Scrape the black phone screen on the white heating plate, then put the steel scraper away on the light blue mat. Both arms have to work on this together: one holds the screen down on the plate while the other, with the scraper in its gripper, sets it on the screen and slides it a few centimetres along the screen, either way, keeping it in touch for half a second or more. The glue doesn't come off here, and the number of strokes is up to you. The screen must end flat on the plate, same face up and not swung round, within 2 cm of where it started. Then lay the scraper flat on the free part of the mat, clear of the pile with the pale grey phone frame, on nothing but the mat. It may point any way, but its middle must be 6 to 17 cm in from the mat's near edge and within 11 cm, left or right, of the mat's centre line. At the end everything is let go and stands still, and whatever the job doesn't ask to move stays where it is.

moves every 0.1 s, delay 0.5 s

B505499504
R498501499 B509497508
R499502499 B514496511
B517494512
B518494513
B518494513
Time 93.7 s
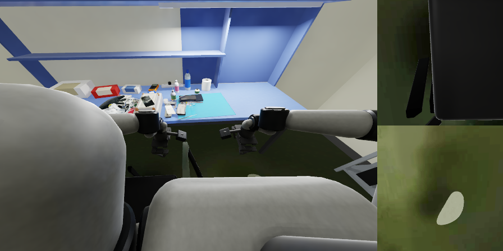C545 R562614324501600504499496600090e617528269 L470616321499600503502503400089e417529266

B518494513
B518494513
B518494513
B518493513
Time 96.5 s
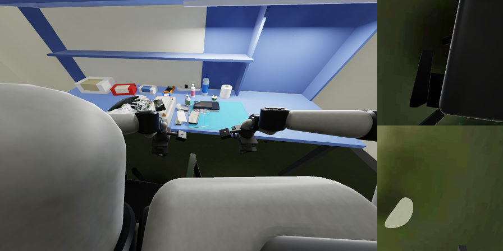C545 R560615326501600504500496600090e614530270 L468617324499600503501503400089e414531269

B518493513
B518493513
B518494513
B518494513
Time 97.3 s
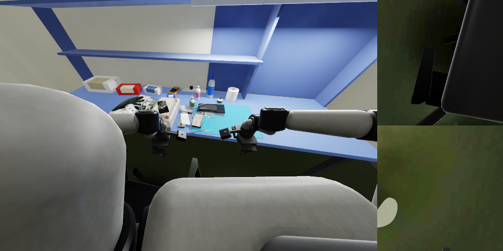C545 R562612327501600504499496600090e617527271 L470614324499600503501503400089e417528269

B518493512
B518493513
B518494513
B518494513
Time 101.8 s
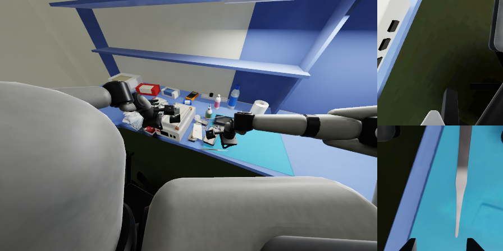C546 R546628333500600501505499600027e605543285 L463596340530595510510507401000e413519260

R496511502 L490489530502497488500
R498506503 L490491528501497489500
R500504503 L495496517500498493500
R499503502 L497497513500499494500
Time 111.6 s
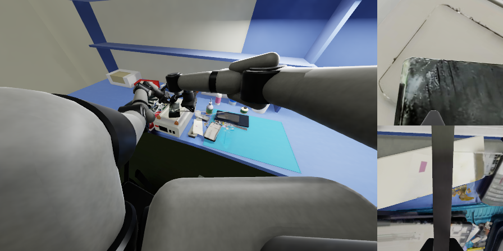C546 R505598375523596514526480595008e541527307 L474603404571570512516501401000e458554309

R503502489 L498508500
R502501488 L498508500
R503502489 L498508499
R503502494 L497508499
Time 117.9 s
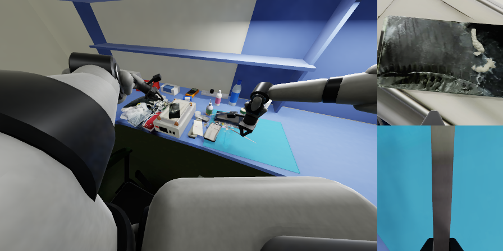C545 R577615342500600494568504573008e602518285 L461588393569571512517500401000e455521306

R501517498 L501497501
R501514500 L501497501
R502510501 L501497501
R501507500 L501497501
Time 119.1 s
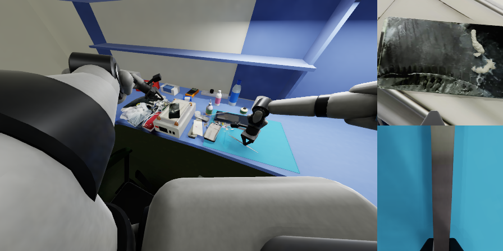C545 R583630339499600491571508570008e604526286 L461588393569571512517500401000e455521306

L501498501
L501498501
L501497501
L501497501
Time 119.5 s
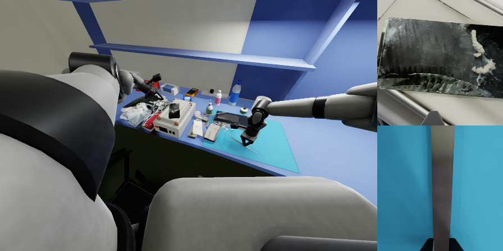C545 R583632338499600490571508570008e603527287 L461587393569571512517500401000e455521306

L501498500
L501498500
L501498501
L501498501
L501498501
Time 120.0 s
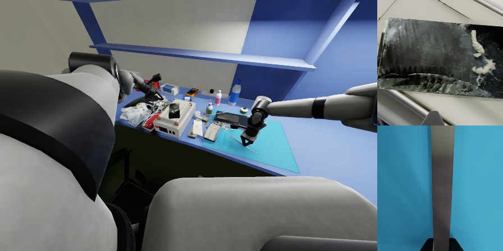C545 R584632339499600491571507570008e603527287 L461587393569571512517500401000e455521306

L501498501
hold
R500499501500500500522 L501498500500500500536
R500499500500501500522 L501498500500500500536
R500499500500500501514 L501498501501500500527
L500498501501500500508
hold
R500499497
R500499497
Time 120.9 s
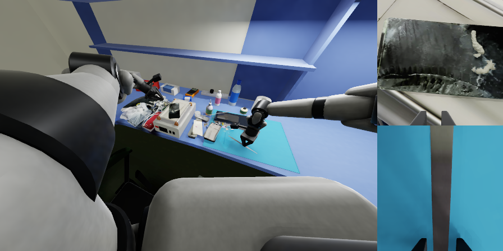C545 R584632339499600491571507570022e603527287 L462587393569571512517500401018e455521306

R500489499
R500480499
R501468498501500501500
R502462495503499502500
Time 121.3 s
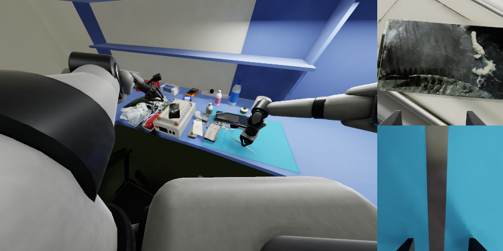C545 R584632340499600492571506570029e604527287 L462587393569571512517501401035e455521306

R504467494503499503500
R507473492505497505500
R506478492507495506500
R508481491507496505500
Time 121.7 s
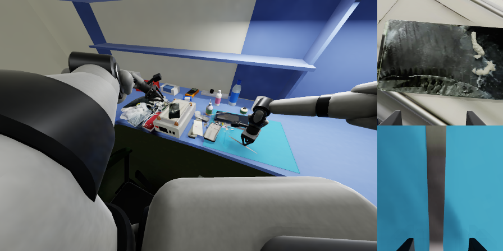C545 R584628340498600493571506571029e604524285 L462587393569571512517501401035e455521306

R506486496505499503500
R503489495503499502500
R501491494503497503500
R501491494503497503500
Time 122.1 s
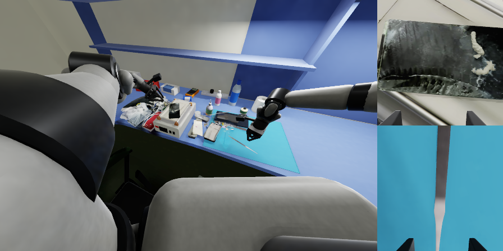C545 R585616338493600500567505574029e608516277 L462587393569571512517501401035e456521306

R504491496503499502500
R501493496502498502500
R500494496502498502500
R500494496502499502500
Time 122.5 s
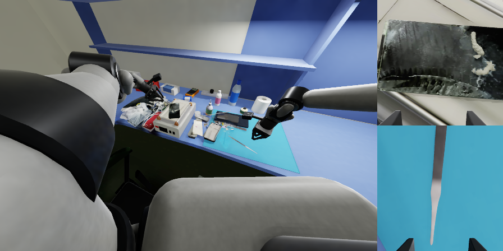C545 R587611337489599507565502576029e611512268 L462587393569571512517501401035e456521306

R500494496502499502500
R500495497
R500497497
R499499498
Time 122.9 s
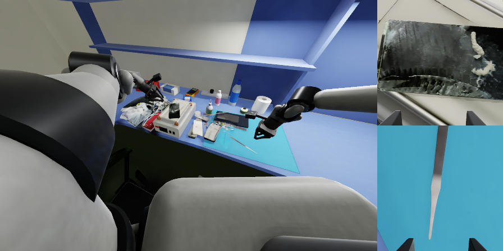C545 R589608336486598511562500578029e612509263 L462587393569571512517501401035e456521306

R498499497
R498499497
R498500497
R498499498
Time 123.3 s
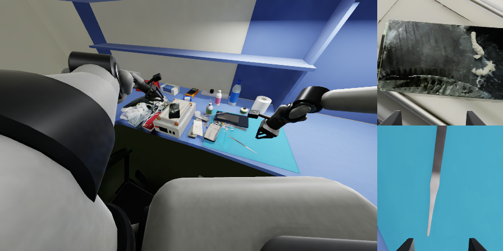C545 R589606335484598514562499579029e613508260 L462587393569571512517501401035e456521306

R498499498
R498500498
R498500498
R498499498
R498500498
R498500498
R498500498
R498500498
R498499498
R498499498
R498499499
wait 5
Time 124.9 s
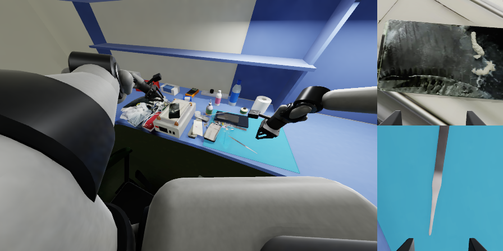C545 R589606335484598514562499579029e613508260 L462587393569571512517501401035e456521306

hold
hold
hold
hold
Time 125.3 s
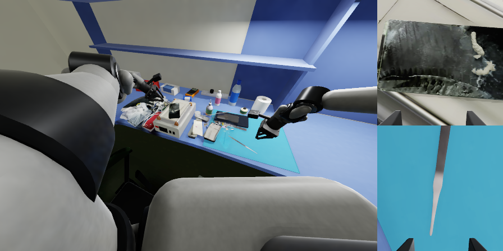C545 R589606335484598513561499579029e613508260 L462587393569571512517501401035e456521306

done
